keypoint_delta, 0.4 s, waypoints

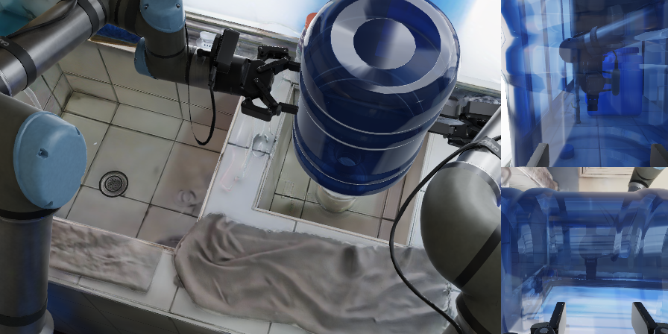R 343 989 579, -97 0 25, -1 -100 -4, 60. L 100 989 642, 97 0 -24, -24 3 -97, 88. Camera 1452, 0 90 44, 100 0 0

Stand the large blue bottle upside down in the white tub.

R500508513499496495501504501 L502508510501497504499503496
